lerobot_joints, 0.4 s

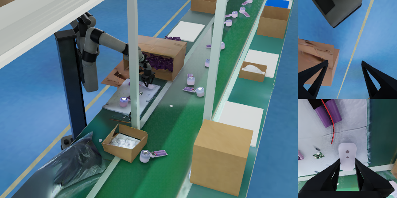R joints -72 42 -95 -101 -6 27 -53, 435 -143 30, 3 -7 -100, 88 47 -1, 39. L joints -40 114 -96 -116 -53 -12 -16, 111 421 7, 0 1 -100, -82 57 0, 89. Torso joints 566. Base. Camera -435 -2118 1449, 33 74 -58, 91 -40 0
{"right_j1.pos": -72.4, "right_j2.pos": 41.7, "right_j3.pos": -95.4, "right_j4.pos": -100.9, "right_j5.pos": -6.5, "right_j6.pos": 26.5, "right_j7.pos": -53.2, "right_grip.pos": 43, "left_j1.pos": -40.4, "left_j2.pos": 113.7, "left_j3.pos": -95.7, "left_j4.pos": -116.5, "left_j5.pos": -53.1, "left_j6.pos": -11.9, "left_j7.pos": -15.8, "left_grip.pos": 99, "t1.pos": 565.9, "forward.pos": 0.0, "left.pos": 0.0, "turn_left.pos": 0.0}

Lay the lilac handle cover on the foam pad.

{"right_j1.pos": -71.1, "right_j2.pos": 40.9, "right_j3.pos": -95.5, "right_j4.pos": -99.9, "right_j5.pos": -7.0, "right_j6.pos": 26.5, "right_j7.pos": -52.6, "right_grip.pos": 38, "left_j1.pos": -40.4, "left_j2.pos": 113.7, "left_j3.pos": -95.7, "left_j4.pos": -116.5, "left_j5.pos": -53.1, "left_j6.pos": -11.9, "left_j7.pos": -15.8, "left_grip.pos": 99, "t1.pos": 565.9, "forward.pos": 0.0, "left.pos": 0.0, "turn_left.pos": 0.0}
